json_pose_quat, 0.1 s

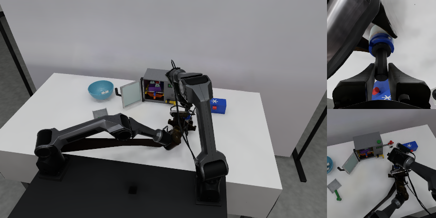R 433 -180 115, 21 -28 -94, 80 60 0, 19. L 430 -180 33, 96 -19 -22, 19 98 0, 50. Camera -498 -229 888, 75 13 -65, 18 -98 0
{"right": {"position": [0.433, -0.180, 0.115], "rotation": [0.160, 0.443, 0.879, -0.080], "gripper": 0.019}, "left": {"position": [0.430, -0.180, 0.033], "rotation": [0.620, 0.074, 0.779, -0.061], "gripper": 0.050}}

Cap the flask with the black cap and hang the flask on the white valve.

{"right": {"rotation": [0.159, 0.442, 0.879, -0.079], "gripper": 0.000}, "left": {"gripper": 0.009}}
